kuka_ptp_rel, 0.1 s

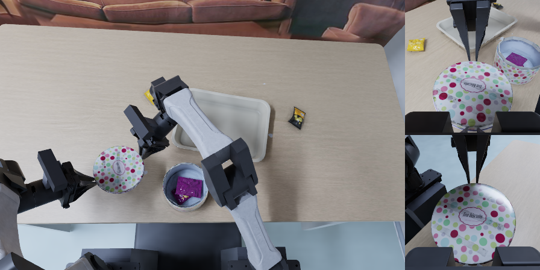R joints 32 139 126 -85 -58 -96, 319 116 99, -50 69 -52, 82 57 -5, 12. L joints 38 79 51 -69 58 97, 231 248 119, 48 -71 -53, -83 -56 0, 12. Camera 51 -35 838, 41 -2 -91, -1 -100 2

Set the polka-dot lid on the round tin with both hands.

R: PTP_REL {A1 -1.54, A2 -2.50, A3 -4.23, A4 2.09, A5 -0.06, A6 0.32}
R: GRIP(12.8)
L: PTP_REL {A1 -3.12, A2 0.60, A3 0.17, A4 2.48, A5 0.03, A6 -2.72}
L: GRIP(12.0)
